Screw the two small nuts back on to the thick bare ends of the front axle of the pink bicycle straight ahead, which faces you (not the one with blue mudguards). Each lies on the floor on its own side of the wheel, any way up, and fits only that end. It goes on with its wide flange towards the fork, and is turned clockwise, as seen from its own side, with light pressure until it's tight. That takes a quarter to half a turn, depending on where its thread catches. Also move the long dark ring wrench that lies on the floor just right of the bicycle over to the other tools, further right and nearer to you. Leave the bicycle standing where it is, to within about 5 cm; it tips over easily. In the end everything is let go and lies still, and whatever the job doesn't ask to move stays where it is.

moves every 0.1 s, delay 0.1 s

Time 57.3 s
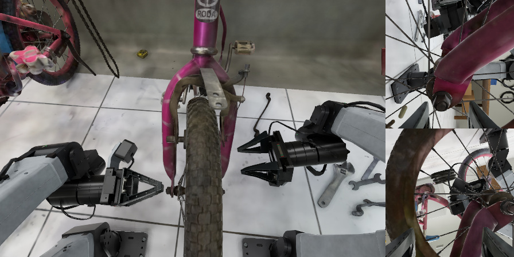C560 R528600285406535495498481402059 L482592267599510507510401494034

R548540553534456460500 L492502504497490500500
R549539558530458460500 L491502506497490499500
R551537561528460461500 L490502507496490499500
R552532565526462461500 L490501507498489499500
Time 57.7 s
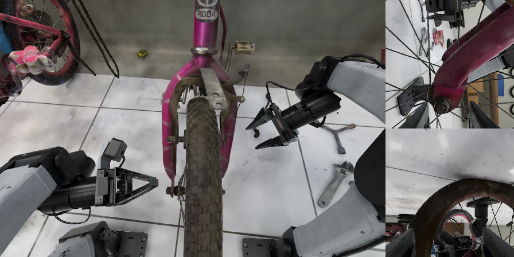C560 R542610305431570483532508406059 L478591269598510519513401489034

R553529568525463460500 L490500507500489500500
R551524569523465460500 L490499506500490500500
R550520569520468460500 L490499506497490499500
R543514560516473464500 L491500506497492499500
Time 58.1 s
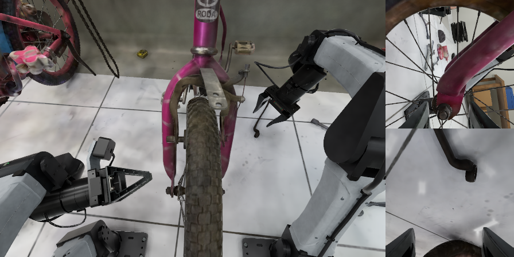C560 R556618328465593488562513423059 L475590272595511531517403483034

R538510551513477468500 L493499504498493499500
R528504536509482475500 L495500503497495499500
R521501526507485481500 L497500502497496499500
R513500516504489487500 L498501501496497498500
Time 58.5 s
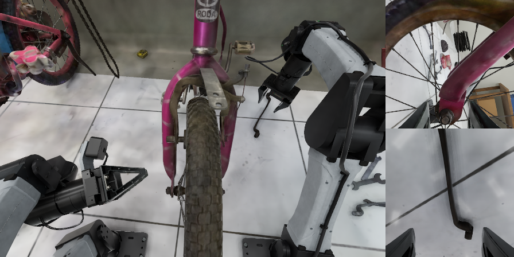C560 R565622342490599496576505435059 L473589274592511537519404481034

R508500512503491490500 L499501501493498497500
R505500509502492492500 L499502501493499497500
R503500509502493493500 L499501501493499497500
R503500509502493494500 L499501501494499497500
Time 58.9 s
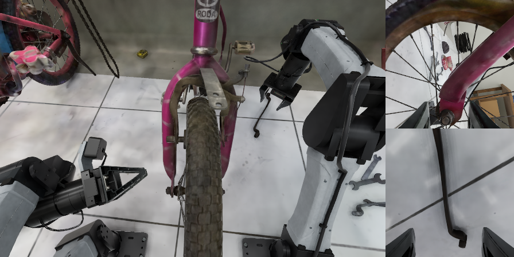C560 R567622343495600497578502438059 L473589274592511538520404480034

R502500509502493494500 L499501501494499497500
R502500506502495495500 L499501500495499498500
R501500504501497497500 L500501500497499498500
R502500501
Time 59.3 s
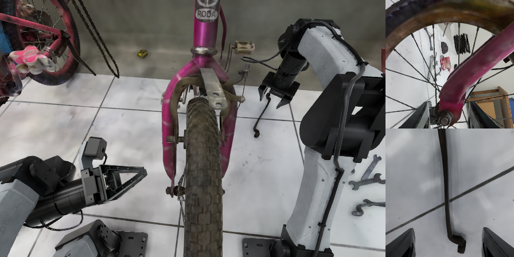C560 R567622345500600498581499442059 L472589274592511538518403485035

hold
hold
hold
hold
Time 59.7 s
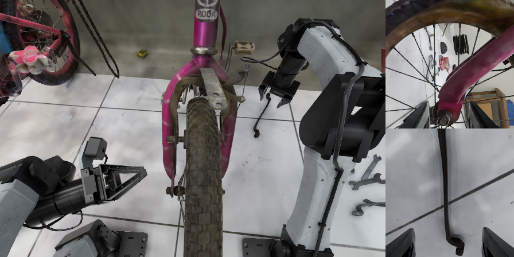C560 R567622345501600499582498443059 L472589274592511539517402487035

R499515500500499501476
R499527501500499501476
R498533497498498501488
R498530493496499501500
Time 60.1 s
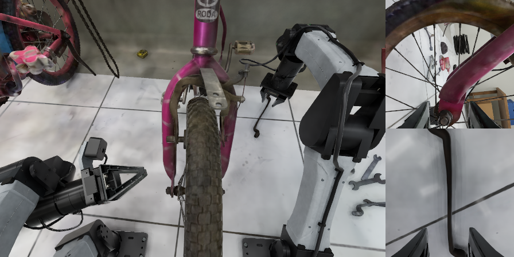C560 R568626348501600502582500443036 L472589274592511539518403486035

R497527493497499501500
R497525493497499501500
R497522492496499501500
R497519493497499501500
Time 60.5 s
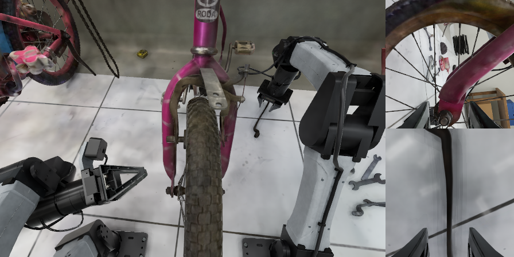C560 R568633347501600501583500444036 L472589274592511539517402486035

R497518493
R497517492497500501500
R497516492497500501500
R497516493497500501500
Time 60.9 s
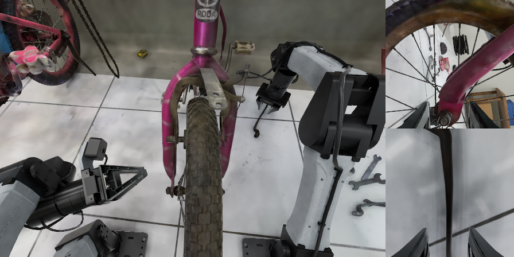C560 R568636347501600501583500444036 L472589274592511539517402486035

R497516493497500501500
R497513493497500501500
R497510492497500501500
R497508493
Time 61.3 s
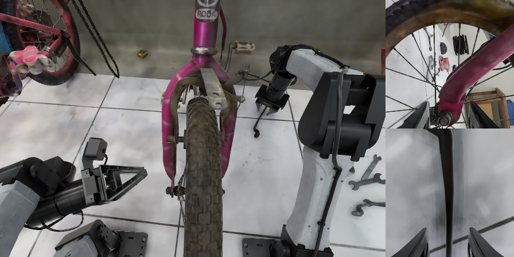C560 R568639347501600501583500444036 L472589274592511539517402486035

R497508493
R497508493
R498505495
R498502498
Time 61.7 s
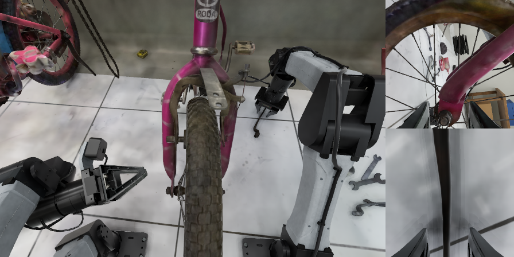C560 R567640346501600499583499444036 L472589274592511539517402486035

hold
hold
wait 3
R500500499500500500464
R500500499500500500464
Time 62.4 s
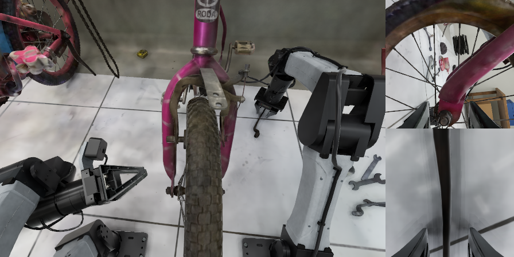C560 R567641346501600499583499445024 L472589274592511539517402486035

R500500500500500500487
R500500500500500500495
R500500500500500500494
R500500500500500500494
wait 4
R503488500
R506476500500501500494
R518461498501504500494
